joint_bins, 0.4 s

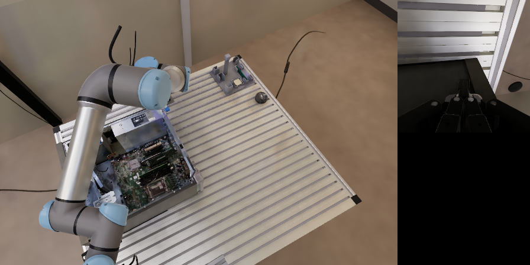R joints 51 -44 63 -99 -111 143, 583 -438 87, -35 -17 -92, 1 -98 18, 0. Camera 769 -145 997, -41 22 -89, 48 88 0

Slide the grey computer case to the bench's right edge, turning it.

134 128 94 164 129 134 118
